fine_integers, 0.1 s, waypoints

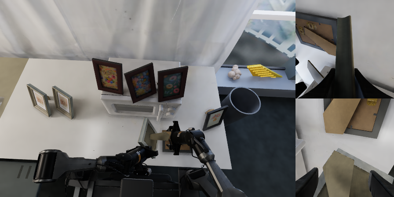R 181 -156 158, 16 34 -93, -98 -5 -18, 66. L 116 -45 154, 40 -41 -82, 2 90 -44, 21. Camera 4 -38 992, 43 1 -90, 7 -100 2
18136,-15624,15751,-20367,18741,1705,6615,11575,-4543,15389,-1030,26635,-6248,2086

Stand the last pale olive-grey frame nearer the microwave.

18825,-17116,16050,-25166,13037,8,7138,13595,-1024,15564,-2018,26469,-5330,0
